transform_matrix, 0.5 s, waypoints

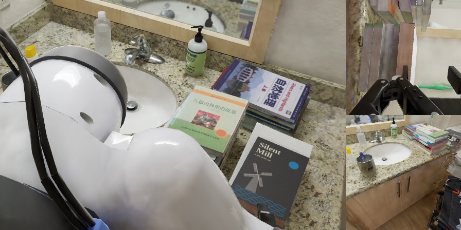R 480 128 145, 22 97 -13, 1 13 99, 60. Camera 210 -266 813, 13 72 -68, 99 -10 8
matrix: -0.975 0.005 0.221 0.480 0.220 0.135 0.966 0.128 -0.025 0.991 -0.133 0.145; gripper: 0.060

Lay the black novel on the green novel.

matrix: -0.961 0.005 0.278 0.495 0.278 0.002 0.961 0.153 0.005 1.000 -0.003 0.101
